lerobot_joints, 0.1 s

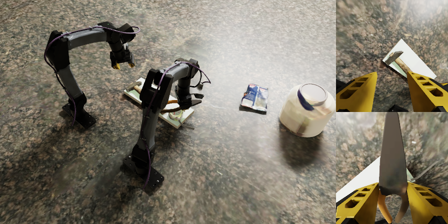R joints 13 111 88 -66 0 47, 358 -146 89, 0 0 -100, -56 -83 -1, 50. L joints -9 84 74 -67 -1 -54, 296 188 170, 22 -1 -97, 70 -70 17, 56. Camera -401 -739 1172, 48 43 -77, 68 -74 0
{"right_j1.pos": 13.1, "right_j2.pos": 111.5, "right_j3.pos": 88.4, "right_j4.pos": -66.4, "right_j5.pos": -0.3, "right_j6.pos": 47.2, "right_grip.pos": 53, "left_j1.pos": -8.7, "left_j2.pos": 84.3, "left_j3.pos": 74.1, "left_j4.pos": -66.8, "left_j5.pos": -1.4, "left_j6.pos": -54.1, "left_grip.pos": 60}

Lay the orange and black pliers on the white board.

{"right_j1.pos": 21.8, "right_j2.pos": 117.2, "right_j3.pos": 98.4, "right_j4.pos": -70.4, "right_j5.pos": -0.5, "right_j6.pos": 88.5, "right_grip.pos": 10, "left_j1.pos": -7.7, "left_j2.pos": 82.7, "left_j3.pos": 73.4, "left_j4.pos": -66.2, "left_j5.pos": -1.9, "left_j6.pos": -49.3, "left_grip.pos": 61}
